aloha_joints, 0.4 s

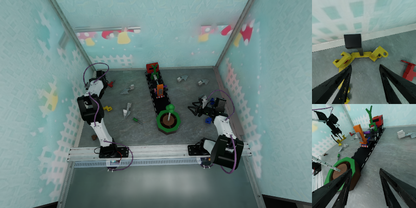R joints -18 64 30 -17 -61 -26, 273 -240 141, 57 73 -38, 65 -68 -33, 60. L joints 9 117 92 -49 -33 -64, 426 468 86, 13 57 -81, 98 -21 1, 60. Camera -148 6 953, 48 0 -88, -2 -100 -1
[0.162, 2.045, 1.611, -0.860, -0.581, -1.117, 0.64, -0.317, 1.116, 0.522, -0.293, -1.063, -0.452, 0.64]

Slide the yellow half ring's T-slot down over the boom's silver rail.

[0.166, 2.027, 1.611, -0.873, -0.655, -1.129, 0.65, -0.321, 1.103, 0.525, -0.215, -1.089, -0.466, 0.64]
